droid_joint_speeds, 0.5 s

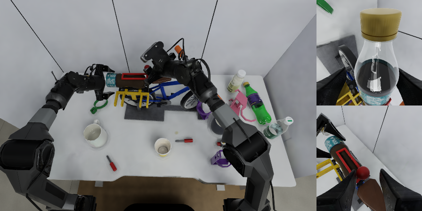R joints 35 118 -119 11 44 -25, 468 42 319, 58 56 -60, 76 -63 14, 42. L joints -1 101 -80 -37 39 -58, 469 220 218, 57 -39 -72, 77 -4 63, 85. Camera 1 -6 850, 49 2 -87, 3 -100 -1

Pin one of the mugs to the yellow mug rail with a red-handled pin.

[-0.03, -0.27, 0.25, 0.04, 0.04, -0.06, 0.58, 0.10, -0.22, 0.04, 0.05, 0.20, -0.03, 0.15]
